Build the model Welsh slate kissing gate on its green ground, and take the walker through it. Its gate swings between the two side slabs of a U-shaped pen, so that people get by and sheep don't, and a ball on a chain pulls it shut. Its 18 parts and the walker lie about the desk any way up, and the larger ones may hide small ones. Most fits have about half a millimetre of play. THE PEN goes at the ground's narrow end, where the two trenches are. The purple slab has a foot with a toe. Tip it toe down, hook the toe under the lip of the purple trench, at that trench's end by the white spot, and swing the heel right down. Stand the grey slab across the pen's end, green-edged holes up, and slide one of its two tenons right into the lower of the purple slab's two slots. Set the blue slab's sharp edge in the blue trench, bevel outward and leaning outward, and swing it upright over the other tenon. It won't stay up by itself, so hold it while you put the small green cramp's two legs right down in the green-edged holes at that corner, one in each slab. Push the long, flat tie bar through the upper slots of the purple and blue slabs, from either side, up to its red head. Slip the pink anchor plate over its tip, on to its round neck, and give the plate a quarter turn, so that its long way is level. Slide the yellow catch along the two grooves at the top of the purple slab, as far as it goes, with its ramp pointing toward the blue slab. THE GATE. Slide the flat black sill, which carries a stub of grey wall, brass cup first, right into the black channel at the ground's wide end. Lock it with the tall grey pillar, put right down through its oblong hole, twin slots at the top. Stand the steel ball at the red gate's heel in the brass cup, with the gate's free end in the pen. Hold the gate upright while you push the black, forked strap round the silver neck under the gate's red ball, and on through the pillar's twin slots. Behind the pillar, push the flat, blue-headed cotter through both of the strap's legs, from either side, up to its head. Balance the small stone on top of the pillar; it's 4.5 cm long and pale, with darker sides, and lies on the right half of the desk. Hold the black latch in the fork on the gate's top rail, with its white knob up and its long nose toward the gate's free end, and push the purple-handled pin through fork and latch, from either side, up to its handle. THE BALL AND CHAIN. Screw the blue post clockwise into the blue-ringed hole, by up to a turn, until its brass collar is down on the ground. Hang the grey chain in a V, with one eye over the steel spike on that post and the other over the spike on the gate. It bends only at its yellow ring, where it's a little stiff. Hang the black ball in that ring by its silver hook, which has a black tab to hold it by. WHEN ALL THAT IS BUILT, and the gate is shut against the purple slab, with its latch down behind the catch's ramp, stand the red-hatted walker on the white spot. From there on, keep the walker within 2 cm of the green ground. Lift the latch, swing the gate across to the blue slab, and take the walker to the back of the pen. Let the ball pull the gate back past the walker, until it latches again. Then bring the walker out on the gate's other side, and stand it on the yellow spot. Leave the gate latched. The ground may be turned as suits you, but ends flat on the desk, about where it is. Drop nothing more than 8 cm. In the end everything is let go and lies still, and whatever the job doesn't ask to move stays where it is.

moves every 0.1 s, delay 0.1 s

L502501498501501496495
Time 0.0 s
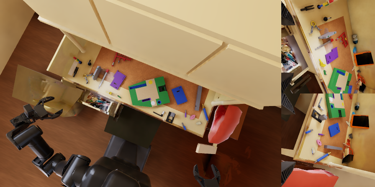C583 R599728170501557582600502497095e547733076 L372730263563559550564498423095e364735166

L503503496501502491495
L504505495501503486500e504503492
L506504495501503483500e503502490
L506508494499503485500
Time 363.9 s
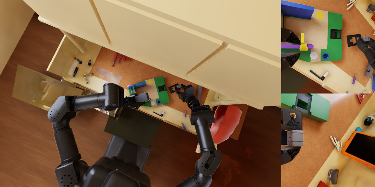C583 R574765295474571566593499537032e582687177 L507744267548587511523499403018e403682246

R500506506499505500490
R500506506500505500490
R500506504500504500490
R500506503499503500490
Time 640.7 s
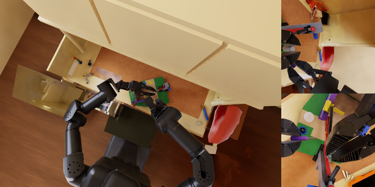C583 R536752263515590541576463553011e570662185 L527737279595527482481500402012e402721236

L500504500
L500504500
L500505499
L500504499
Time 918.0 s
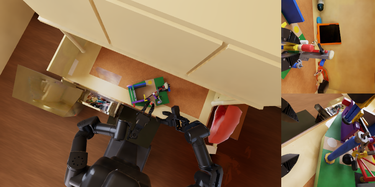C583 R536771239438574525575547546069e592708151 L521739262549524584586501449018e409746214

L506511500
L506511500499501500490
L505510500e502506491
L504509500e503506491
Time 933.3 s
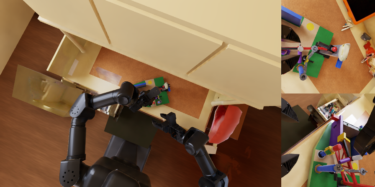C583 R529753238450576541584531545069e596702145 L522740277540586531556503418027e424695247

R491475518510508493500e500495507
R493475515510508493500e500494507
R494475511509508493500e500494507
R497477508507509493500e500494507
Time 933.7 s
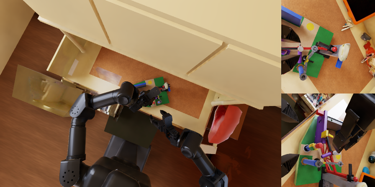C583 R527743245465574558592515537069e596700147 L522740277540586531556503418027e424695247

R498478505506509494500e499494507
R500481502505508494500e500495506
R500484499503507495500e499495505
R500487498502506496500e499496505
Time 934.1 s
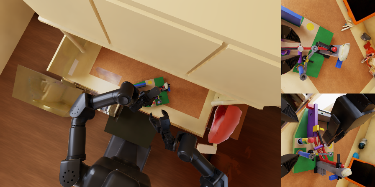C583 R528735247480571567597504524069e596698149 L522740277540586531556503418027e424695247

R500490499502504497500e500497503
R499494499e500498502
R499497499e500499501
hold
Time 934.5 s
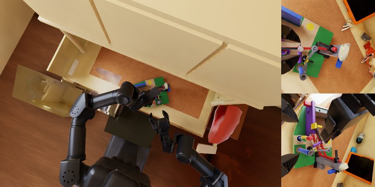C583 R528732246486571569598500519069e595697150 L522740277540586531556503418027e424695247

hold
hold
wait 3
R499504504500501500463
R498508508500501500463
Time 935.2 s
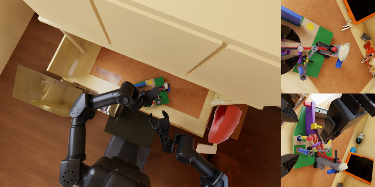C583 R528732247486571570598500519066e595697150 L522740277540586531556503418027e424695247

R497511509500500500470
R498510508500500500487
R499509507
R499508507
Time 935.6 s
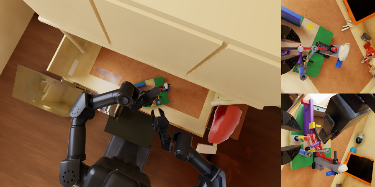C583 R527735250487570570598499519033e594699153 L522740277540586531556503418027e424695247

R499508507
R499507506
R499507505
R499506505
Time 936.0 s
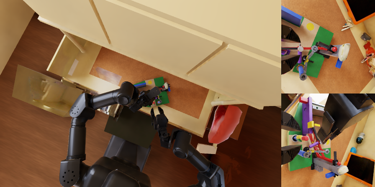C583 R527737252487570570598499519032e593700154 L522740277540586531556503418027e424695247

R499506504
R499505504
R499505504
R499504503
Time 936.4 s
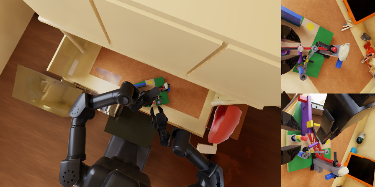C583 R527738254487570570598499519032e593701155 L522740277540586531556503418027e424695247

R500504503
R500504503
R500504503
R499504502
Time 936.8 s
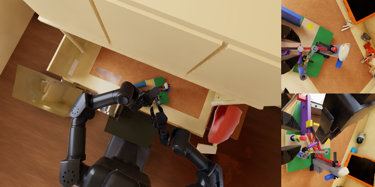C583 R527739255487570570598499519032e592702156 L522740277540586531556503418027e424695247

R499504502
R499504503
R500504503
R500504502
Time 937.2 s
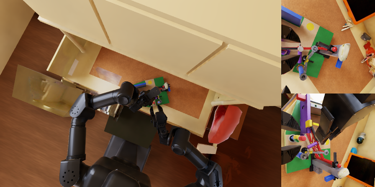C583 R526740255487570570598499519032e592702157 L522740277540586531556503418027e424695247

R500504502
R499504503
R499504503
R499504502
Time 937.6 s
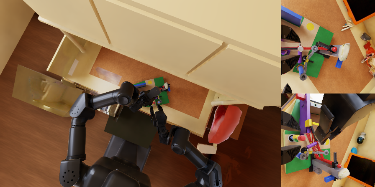C583 R526741256487570570598499519032e592703157 L522740277540586531556503418027e424695247

R500503502
R500503502
R500502501
R499502501
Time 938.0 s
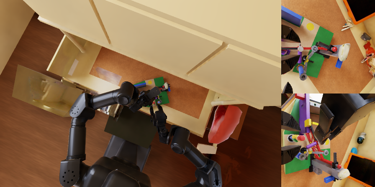C583 R526742257487570570598499519032e591703157 L522740277540586531556503418027e424695247

R499502501
hold
hold
hold
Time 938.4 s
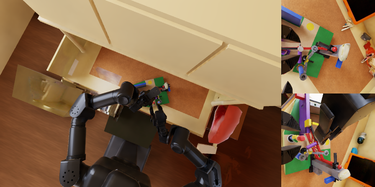C583 R526742257487570570598500519032e591703157 L522740277540586531556503418027e424695247

hold
L502503501
L503505502
L503507502
L503507502
L502506501499500501500
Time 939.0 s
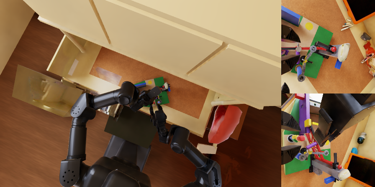C583 R526742257487570570598500519032e591703158 L524742278540586531556503418027e425696247

L502505501
L502504502
L502503502
L501503501
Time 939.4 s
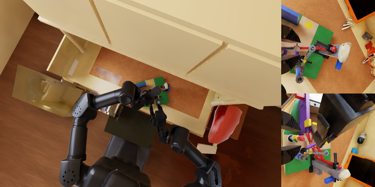C583 R526742257487570570598500519032e591703158 L524744278539587530556503418027e426696247

L501504500
L501504501
L501503501
L501503501
